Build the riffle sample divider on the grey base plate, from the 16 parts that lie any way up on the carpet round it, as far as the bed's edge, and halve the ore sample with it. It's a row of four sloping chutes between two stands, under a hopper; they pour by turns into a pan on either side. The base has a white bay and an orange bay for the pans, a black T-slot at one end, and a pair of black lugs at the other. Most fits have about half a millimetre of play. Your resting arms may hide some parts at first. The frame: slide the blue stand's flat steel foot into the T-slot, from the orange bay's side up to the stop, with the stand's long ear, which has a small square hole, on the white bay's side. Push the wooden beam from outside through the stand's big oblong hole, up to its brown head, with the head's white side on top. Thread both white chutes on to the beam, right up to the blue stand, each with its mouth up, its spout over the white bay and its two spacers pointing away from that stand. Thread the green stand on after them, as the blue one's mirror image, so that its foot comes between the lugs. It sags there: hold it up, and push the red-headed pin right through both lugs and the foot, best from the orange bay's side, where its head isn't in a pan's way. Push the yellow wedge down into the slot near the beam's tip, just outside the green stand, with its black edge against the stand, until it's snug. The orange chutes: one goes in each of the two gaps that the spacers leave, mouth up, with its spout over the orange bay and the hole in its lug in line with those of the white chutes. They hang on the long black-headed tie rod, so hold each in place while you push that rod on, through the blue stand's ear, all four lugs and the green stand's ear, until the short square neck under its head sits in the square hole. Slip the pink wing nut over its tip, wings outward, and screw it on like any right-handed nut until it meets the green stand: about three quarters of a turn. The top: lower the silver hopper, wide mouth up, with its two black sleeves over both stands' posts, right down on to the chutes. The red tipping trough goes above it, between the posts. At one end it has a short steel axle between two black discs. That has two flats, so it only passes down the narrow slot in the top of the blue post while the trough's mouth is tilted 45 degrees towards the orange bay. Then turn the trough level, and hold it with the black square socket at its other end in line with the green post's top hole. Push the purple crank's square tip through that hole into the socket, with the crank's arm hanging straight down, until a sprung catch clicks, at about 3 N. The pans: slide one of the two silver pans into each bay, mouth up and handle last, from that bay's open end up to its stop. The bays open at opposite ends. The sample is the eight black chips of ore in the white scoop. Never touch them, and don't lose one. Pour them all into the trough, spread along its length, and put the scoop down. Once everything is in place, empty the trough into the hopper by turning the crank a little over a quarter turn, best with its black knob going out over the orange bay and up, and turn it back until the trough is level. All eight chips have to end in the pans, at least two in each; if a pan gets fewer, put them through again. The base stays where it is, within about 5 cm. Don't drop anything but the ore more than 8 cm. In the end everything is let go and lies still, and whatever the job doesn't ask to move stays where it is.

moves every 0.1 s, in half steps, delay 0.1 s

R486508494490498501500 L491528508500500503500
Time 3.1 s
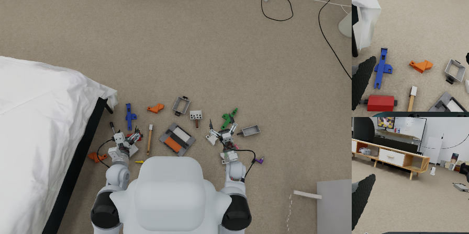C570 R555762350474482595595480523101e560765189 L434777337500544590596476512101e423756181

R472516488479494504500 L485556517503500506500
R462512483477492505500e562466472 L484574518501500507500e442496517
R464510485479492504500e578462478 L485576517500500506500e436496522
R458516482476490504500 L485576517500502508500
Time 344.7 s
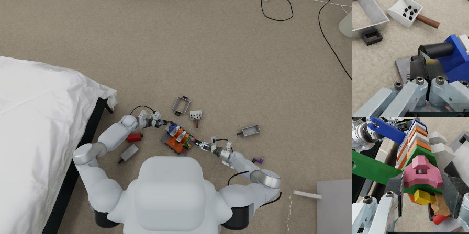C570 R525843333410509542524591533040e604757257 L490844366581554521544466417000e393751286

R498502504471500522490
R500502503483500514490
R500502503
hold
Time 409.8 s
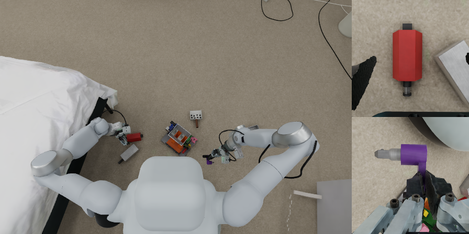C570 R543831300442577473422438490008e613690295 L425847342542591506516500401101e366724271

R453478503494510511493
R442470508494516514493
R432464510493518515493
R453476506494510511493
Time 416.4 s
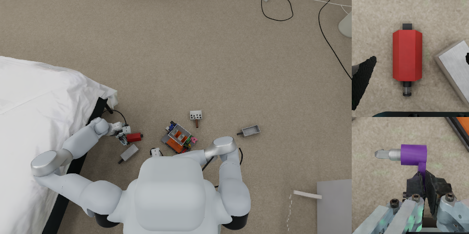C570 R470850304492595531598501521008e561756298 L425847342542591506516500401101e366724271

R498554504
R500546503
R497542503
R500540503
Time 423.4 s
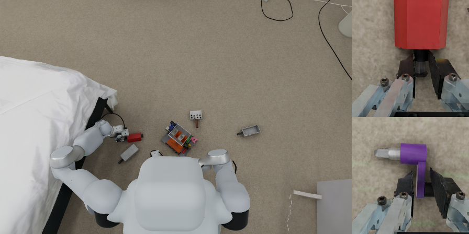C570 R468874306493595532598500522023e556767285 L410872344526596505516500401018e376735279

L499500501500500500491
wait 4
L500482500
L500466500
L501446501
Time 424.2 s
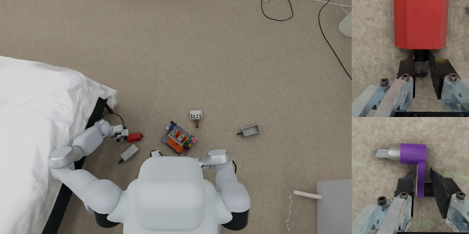C570 R468874306493595532598500522023e556767285 L409869344526597504516500401018e374733278

L506434503
L508456506
L508484503
L506498497
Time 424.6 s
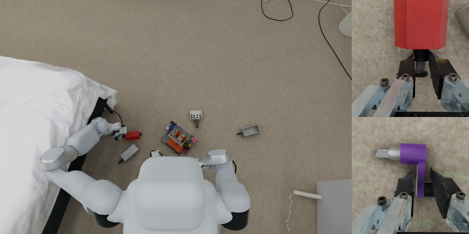C570 R468874306493595532598500522023e556767285 L410861344526596505516501401018e370728276

hold
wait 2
R500472500 L511460476499500499490
R501444499 L521420452499502496490
R482432504501506513540 L534398449500504492490
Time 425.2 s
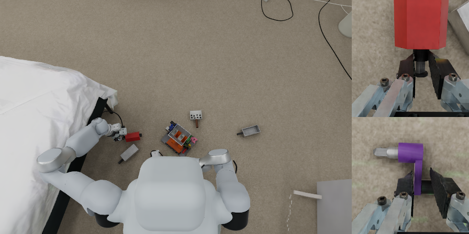C570 R469869306494595532598499522023e559767285 L410854339526596504516499401018e367723272

R464434506504510524540e536504485 L544396447500506492490
R466456508502510526540e533510474 L538412456500506494490
R469480499501510524540 L532426464500504494490
R474488502501510521537 L526434467500504494490
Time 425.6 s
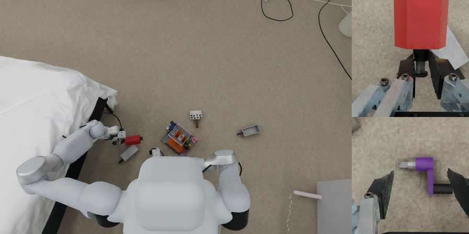C570 R462859308480592535598515516076e564767284 L416836329530595502514498401018e360713262

R484494498500506514524 L516456479
R487490504502508514510 L516456479
R481488507502510520500 L519444471500502497490
R480486505502510523500 L522434468
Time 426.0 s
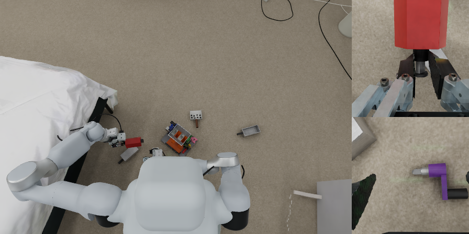C570 R458857309470588538595528511100e567768281 L419826323532595501513497401018e357707256

R489490505502506514500 L517454481502502496490
R493488507504506513500e515508475 L518454478
R491480514507508519500e522508471 L516446471499502496490
R495480513505510520500 L522436468500504494490
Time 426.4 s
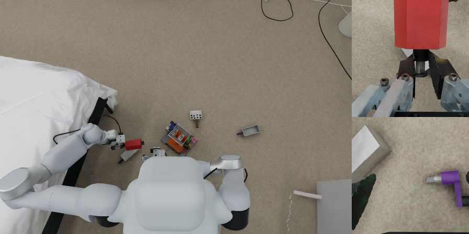C570 R455853312462582543592539508100e571768277 L422816317534594501512496401018e356701250

R497488508504508513500 L516456482
R498484513505508511500 L516456479
R499476520508508517500 L516444471500502497490
R505472526509508519500 L519434468
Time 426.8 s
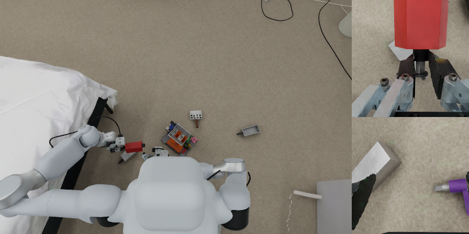C570 R455849316455575549587549506100e575769274 L425806311536593500511496401018e355696244

R507484513505506511500 L515456481500502497490
R507478513508506512500 L518456478
R511468520512508516500 L518446472500502497490
R516468523512508516500 L522434468500504494490
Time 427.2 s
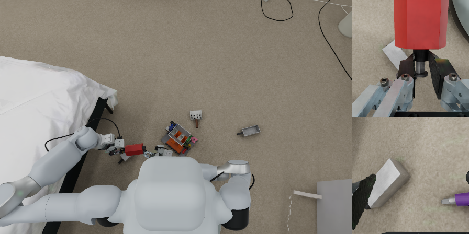C570 R456843320450566557582557506100e580768271 L428796306538593499510495401018e355691237

R511480514508506512500e518502475 L515456481
R522464520514506515500e531498465 L533448480500506489490
R540444531524510519500 L559426469498510480490e505476482
R552442528525508518500 L568440482498514477490e500492506
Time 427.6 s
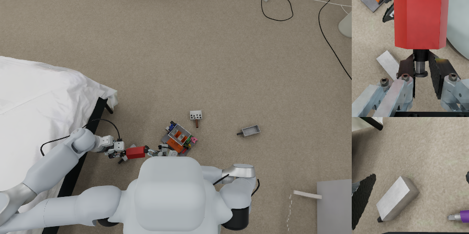C570 R461834326446551567575565510100e586767266 L435783300546589496505493400018e355689233

R543446517524504513500 L568468493495516477490
R538454514520504509500e531496454 L558482500495512480490
R537454507520502509500e530496444 L552490511496510479490
R542450504522502509500 L558496514496512476490
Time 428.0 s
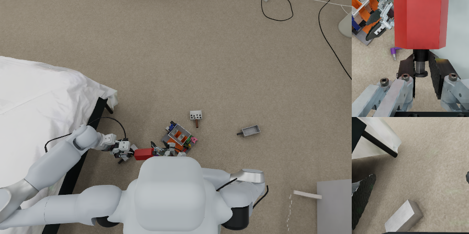C570 R468822329443534575569569521100e595764259 L448778299559580488494490401018e355692238

R544454505521502505500 L552502514496510479490
R538452497523498503500e531486451 L552512520493512479490
R540444490525496503500e533486439 L556518527494514476490
R541460488518498502500 L549520528493510479490
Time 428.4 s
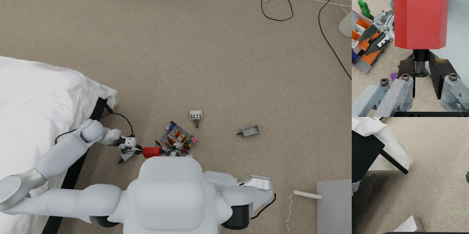C570 R476811329441518579567566535100e601761251 L461779303570568479482489402018e356701249

R534460490518498502500 L536532535495506483490
R527456482523494501500e522484457 L531542545496508484490
R527460477521492499500e523484445 L530548546493508484490
R523480486510498499500 L518534533496504490490
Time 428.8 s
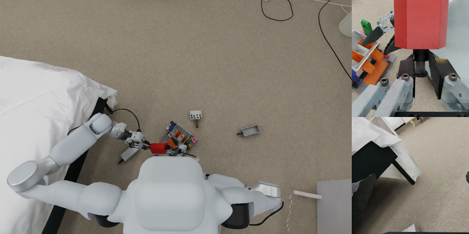C570 R482802325437506577564560548100e607757244 L469786311577558472474489404018e360713262

R520476486511498497500 L508538534497502494490e522546529
R518464475517492498500 L509546544499504493490e530554538
R521466469518490496500e518480455 L513550551497502491490
R515478478513494499500e506492448 L503538538
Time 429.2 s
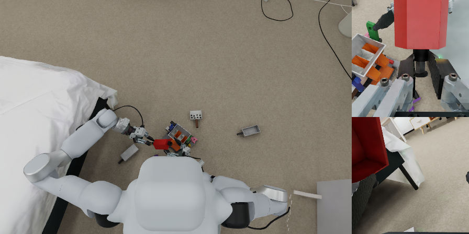C570 R485795321433498574562552559100e610754239 L472793318579553469470489405018e365723270

R516484485510498499500 L502534531499500496490
R515482486511496497500 L504532527499502496490
R512484486509496497500 L504532524497502497490
R509486486507498499500e501496463 L501524521
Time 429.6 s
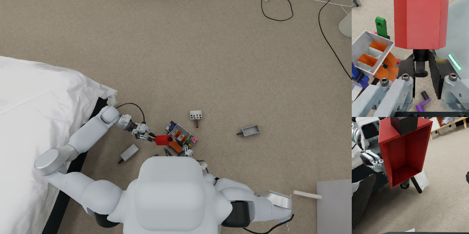C570 R488792318430494571561547564100e612752232 L473799324580550467469489406018e370728275

R507488490506498500500e496500455 L501520518500500497490
R509492495503500500500 L501514516
R507492496504500499500 L501514510499500499490e509494521
R504492493 L503512509e508492523
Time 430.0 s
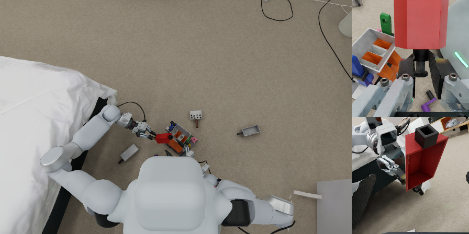C570 R488790316429491570560544567100e612751227 L473802326581548467468489406018e373730278

R506494494503498500500e495500469 L500514511500502500490
R506492494504498499500e491502462 L501512513
R507498499 L500510508
R506498500 L500504503
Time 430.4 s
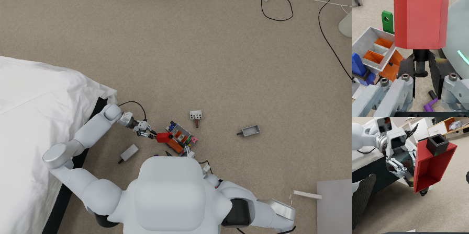C570 R489788315428490569560542569100e612751224 L474805328581548467468489406018e374730281

hold
hold
hold
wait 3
R494504503501500501460
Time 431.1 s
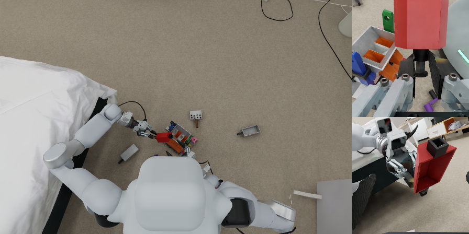C570 R490788315428490569560542568100e611751223 L474805328581548467468489406018e374730281

R490506504501500501460
R490510507500500500460
R489510505500500500460e477518475
R489512505500500500460e470522468
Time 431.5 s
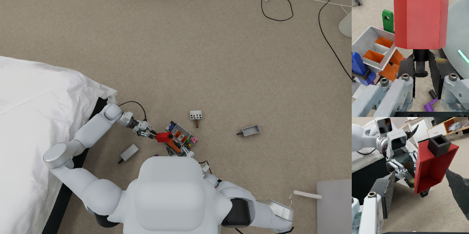C570 R487789315428489568559542569048e609753222 L474805328581548467468489406018e374730281

R493514507500502500472
R493514507500500500487
R490512504
R477514516e462528483
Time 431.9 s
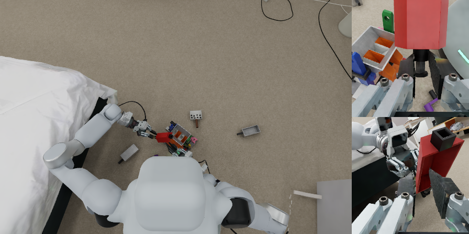C570 R486791316428489569559542569020e604757219 L474805328581548467468489406018e374730281

R467516520503500500500e448538480
R477514522
R483512519
R483502519
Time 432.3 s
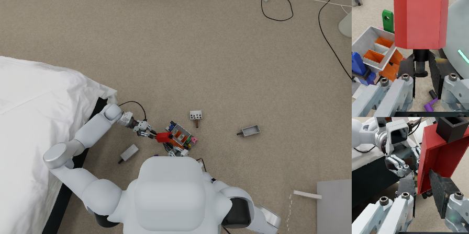C570 R480793320428488568559542569020e597762217 L474805328581548467468489406018e374730281

R484498518e473516492
R485502514e473514487
R494502511
R494504508
